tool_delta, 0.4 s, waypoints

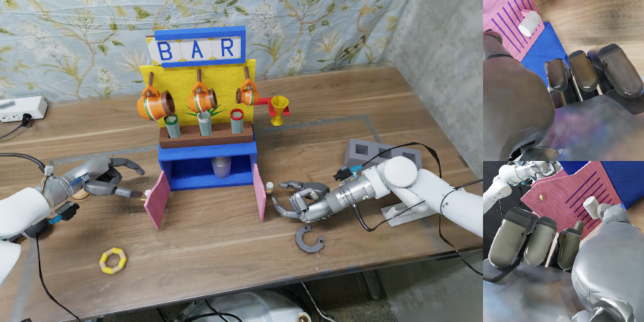R 99 718 409, -85 0 53, 52 -17 83, 28, tips -53 -141 235, -52 -180 236, -22 -139 139, -2 -145 133, 13 -153 127. L -266 686 407, 75 66 -8, -18 32 93, 70, tips -61 131 219, -63 216 220, -21 150 135, -3 156 125, 14 163 110. Camera 793, 0 82 58, 100 0 0

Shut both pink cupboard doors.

R500500500500500500501t500500500r500500500 L510503512500501495502t500500500i500500500r500500500l500500500
